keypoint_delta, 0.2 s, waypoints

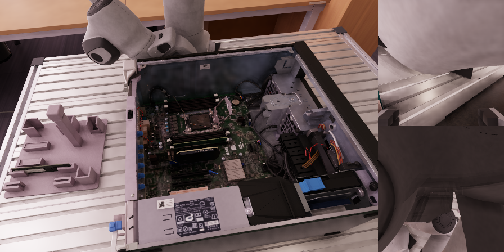R -37 489 524, 60 80 -2, 80 -60 2, 77. Camera 510, -1 81 59, 100 1 0

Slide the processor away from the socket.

R477504497495504504503500502
